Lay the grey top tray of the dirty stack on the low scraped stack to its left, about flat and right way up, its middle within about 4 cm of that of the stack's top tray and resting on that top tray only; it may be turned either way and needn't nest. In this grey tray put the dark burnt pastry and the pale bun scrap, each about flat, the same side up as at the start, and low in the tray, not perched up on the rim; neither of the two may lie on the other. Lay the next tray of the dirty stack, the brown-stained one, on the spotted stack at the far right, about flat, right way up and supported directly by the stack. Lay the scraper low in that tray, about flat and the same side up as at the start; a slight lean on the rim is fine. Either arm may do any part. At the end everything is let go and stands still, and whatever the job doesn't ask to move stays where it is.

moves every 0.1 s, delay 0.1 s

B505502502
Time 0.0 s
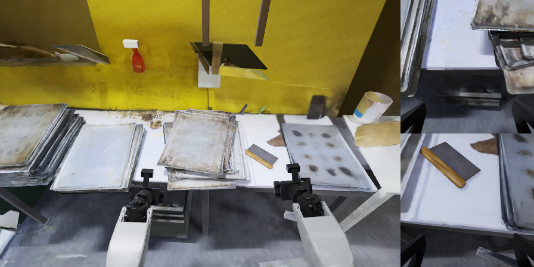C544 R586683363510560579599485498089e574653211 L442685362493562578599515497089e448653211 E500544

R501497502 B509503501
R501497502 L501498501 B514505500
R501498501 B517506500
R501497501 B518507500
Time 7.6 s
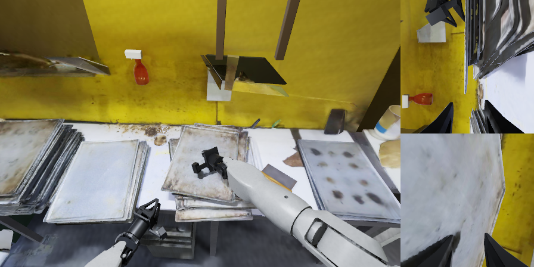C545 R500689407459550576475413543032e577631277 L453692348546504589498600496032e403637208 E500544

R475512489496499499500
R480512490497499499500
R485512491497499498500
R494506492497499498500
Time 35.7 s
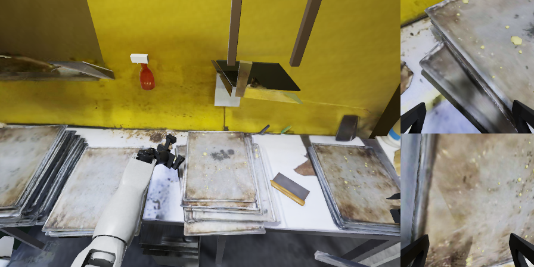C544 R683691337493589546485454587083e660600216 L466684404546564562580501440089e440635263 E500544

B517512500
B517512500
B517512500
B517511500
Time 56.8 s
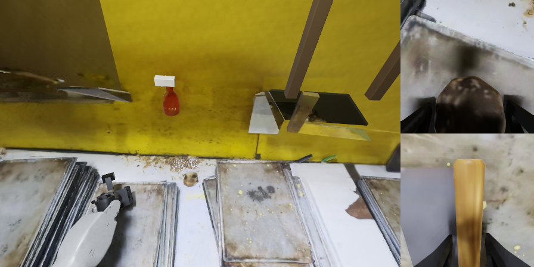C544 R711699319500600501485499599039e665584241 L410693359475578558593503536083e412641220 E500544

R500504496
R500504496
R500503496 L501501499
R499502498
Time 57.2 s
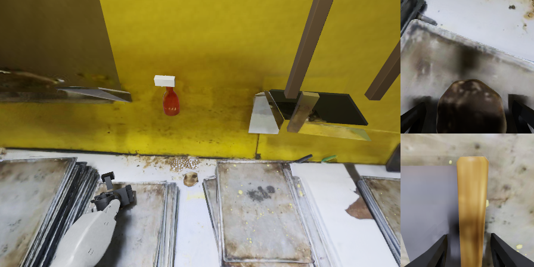C544 R711699318500600501485499599045e666584241 L410692359475577558593503536089e411640220 E500544

R499493499 L501497499
R500485500 L501493500
R501486500 L500494500
R505477500 L500486500
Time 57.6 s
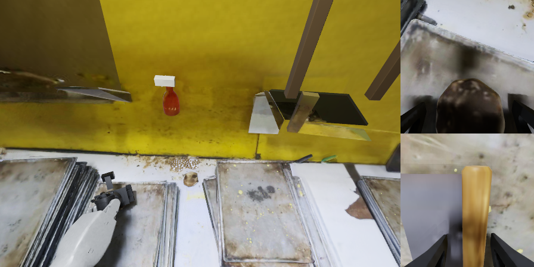C544 R710698317499600499483501599045e666582239 L410691359475577558593503536089e410640220 E500544

R504466502 L499479500e488493499
R503472504 L500482501e489494500
R506485504 L497491501
R503497501 L498499500
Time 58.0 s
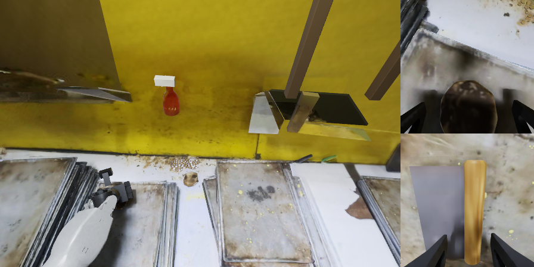C544 R711689318500600500484500599045e669577236 L410685359476578558593502536089e408639220 E500544

hold
hold
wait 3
L507500503499505500500
L514500506498509501500
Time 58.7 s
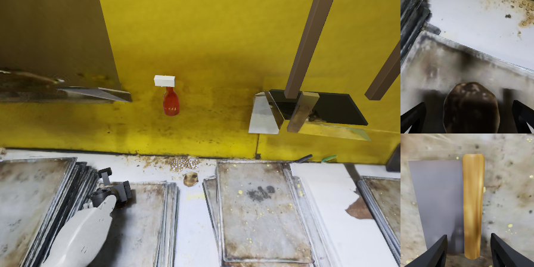C544 R712688318500600500485500599045e669577236 L410685359476578558594503535089e407638220 E500544

L523499510497514501500
L522495515497517502500e472479522
L523493517497519503500e467474528
L521491518497519504500
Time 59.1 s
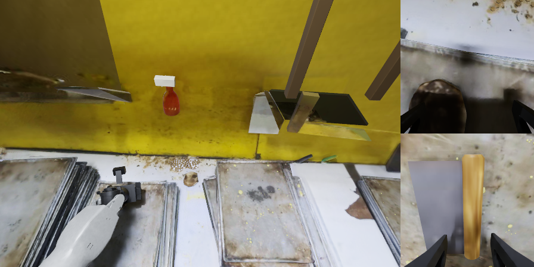C544 R712688318500600500485500599045e669577236 L423688361488581558599504514089e402635225 E500544

L518490519497518503500
L521491519497518503500e478474534
L526494517496519502500e478471537
L526494517496521502500e481471539
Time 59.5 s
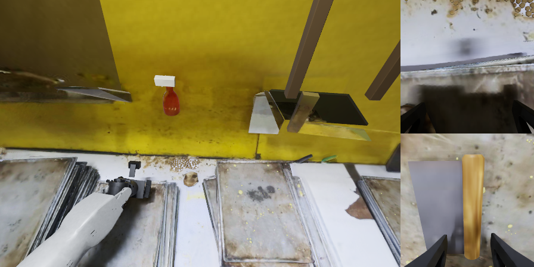C544 R712688318500600500485500599045e669577236 L434688366501584555599507488089e394626237 E500544

L520490522497521503500e486471541
L522487524497521504500e490472543
L527490523496522503500e495473545
L531492522496524503500e499473547
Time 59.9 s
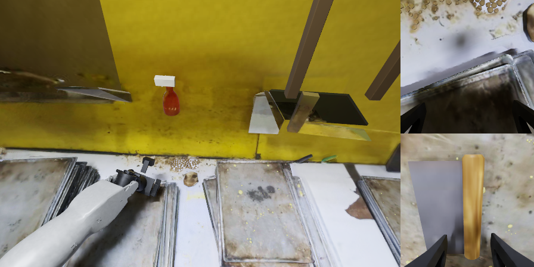C544 R712688318500600500485500599045e669577236 L444688370512587548593508463089e390618249 E500544

L533492523496525503500e503472550
L536491524495526503500e507471553
L538491526495527503500e512471557
L542491528495528503500e518471560
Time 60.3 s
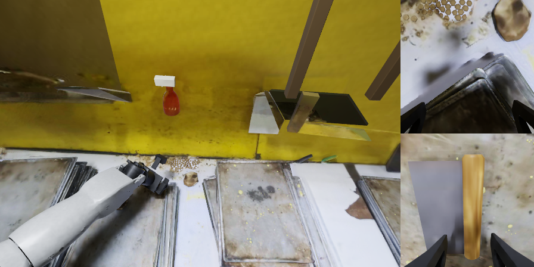C544 R712688318500600500485500599045e669577236 L453689373520590539581507442089e391612261 E500544

L547497528495527502500e526476559
L548502529496525503500e533480558
L547509529497521503500e539487553
L545513527498517502500e542493546
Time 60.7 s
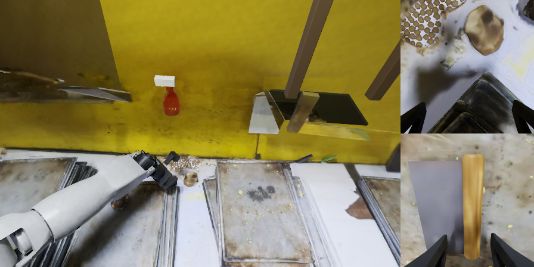C544 R712688318500600500485500599045e669577236 L464691378527592528565505424089e397607274 E500544

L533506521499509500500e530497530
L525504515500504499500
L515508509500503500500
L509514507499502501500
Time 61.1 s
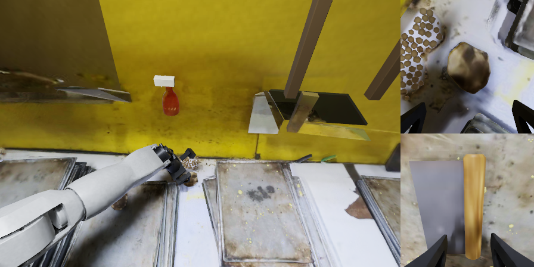C544 R712688318500600500485500599045e669577236 L478694386530593524554504416089e409606286 E500544

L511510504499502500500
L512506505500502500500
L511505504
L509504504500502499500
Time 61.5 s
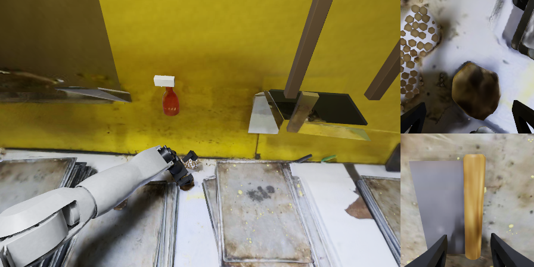C544 R712688318500600500485500599045e669577236 L480699387529593522552504415089e414607288 E500544

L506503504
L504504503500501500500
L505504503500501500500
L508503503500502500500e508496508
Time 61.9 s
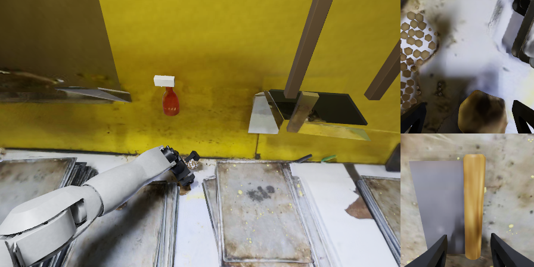C544 R712688318500600500485500599045e669577236 L482701388530593521551503414089e417608290 E500544

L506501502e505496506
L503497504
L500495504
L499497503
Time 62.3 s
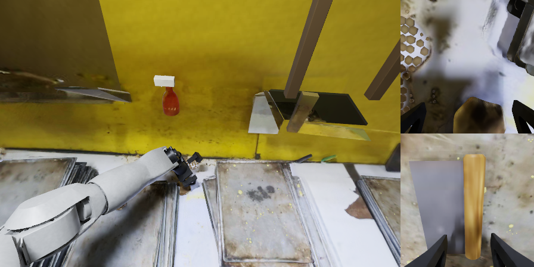C544 R712688318500600500485500599045e669577236 L484703388530593520549503413089e419607291 E500544

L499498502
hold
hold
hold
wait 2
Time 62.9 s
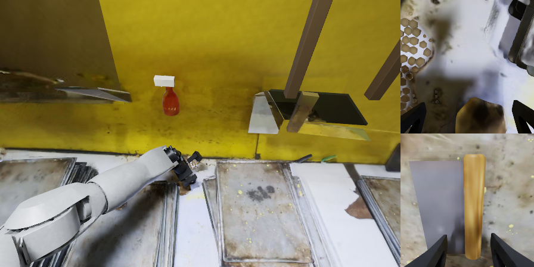C544 R712688318500600500485500599045e669577236 L484702388530593520549503413089e419607291 E500544

hold
L497500497498499503500
L494501493496499506500
L490500489493498511500
L490500486492498512500
L494499491495499508500
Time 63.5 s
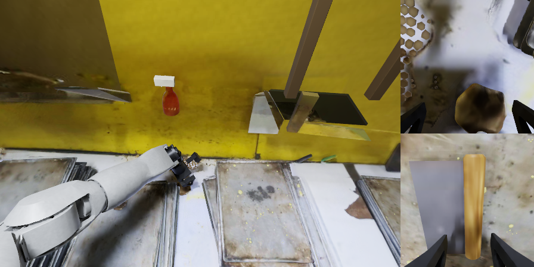C544 R712688318500600500485500599045e669577236 L480703385519597515552503415089e419606292 E500544

L497498493496500507500
L495500491496499508500
L496501491496499507500
L498500493496500505500e503491507
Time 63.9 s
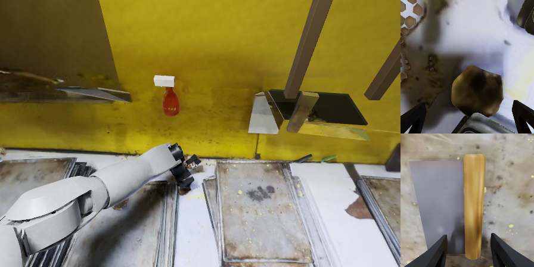C544 R712688318500600500485500599045e669577236 L477702382509599509553503415089e420603294 E500544

L498500495497500504500e502491507
L499497497498499504500
L497497497498499505500
L496500495497500505500
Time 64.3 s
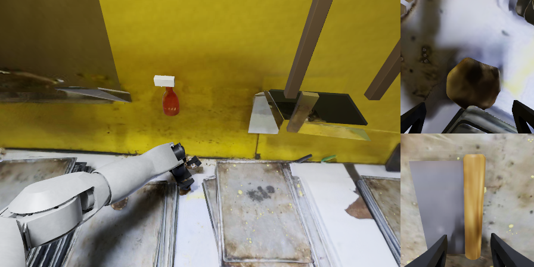C544 R712688318500600500485500599045e669577236 L476702380502600505554503416089e420601296 E500544

L499502495498500503500
L501500498
L501497502
hold
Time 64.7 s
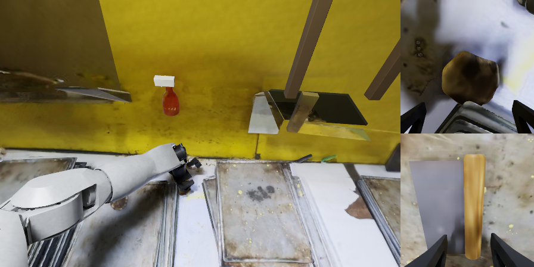C544 R712688318500600500485500599045e669577236 L475703379499600503554503416089e421599298 E500544

hold
hold
L500501498
hold
hold
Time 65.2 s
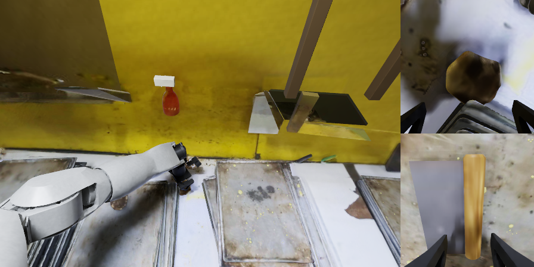C544 R712688318500600500485500599045e669577236 L475702379498600503554504416089e421599298 E500544

hold
hold
L502512502
L503524504
L505525502
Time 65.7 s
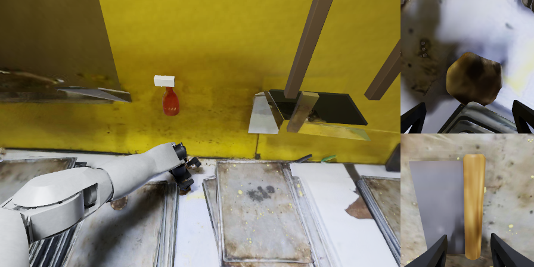C544 R712688318500600500485500599045e669577236 L475704381498600504554504416089e422600298 E500544

L505524495
L503517496
L499513500e509512495
L499510498e505512494
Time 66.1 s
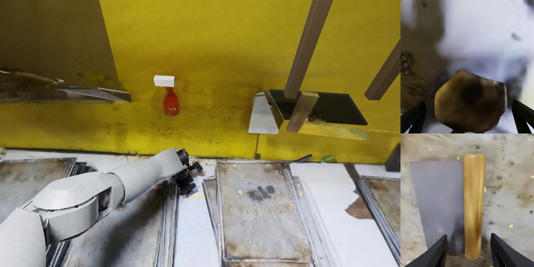C544 R712688318500600500485500599045e669577236 L476712380498600503554503416089e428604298 E500544

L499509496
L499512489
L499512488
L498512490499501500495
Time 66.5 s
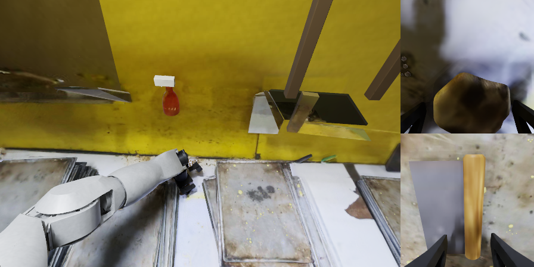C544 R712688318500600500485500599045e669577236 L476713380498600504554504416089e429606297 E500544

L498511490499501500495
L499511491499501501492
L498511492499500501492
L498511492499500501492
